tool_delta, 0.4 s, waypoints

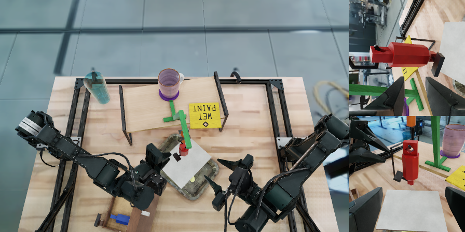R 114 793 187, -73 30 61, 65 2 76, 64. L -33 817 235, 72 37 59, -16 91 -37, 21. Camera 1072, -1 91 43, 100 1 0

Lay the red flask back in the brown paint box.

R500500500500500500501 L500500500499501435501
